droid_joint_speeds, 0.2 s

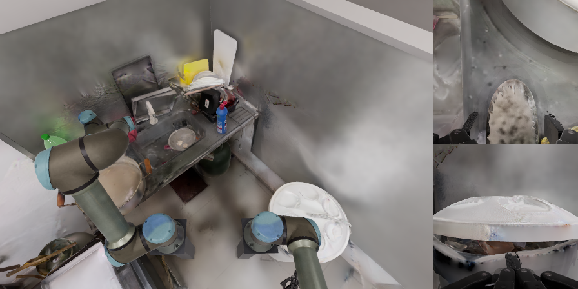R joints -97 -25 115 -94 -73 2, -159 -417 -148, 91 -42 -5, -42 -91 1, 0. L joints 116 -61 100 -125 -96 -11, 483 573 35, -2 -11 -99, -61 79 -7, 73. Camera -173 -19 1099, 54 0 -84, -1 -100 -1

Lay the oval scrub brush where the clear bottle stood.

[0.00, 0.00, 0.00, 0.00, 0.00, 0.00, 1.00, -0.03, -0.30, -0.18, 0.49, 0.01, -0.03, 0.16]
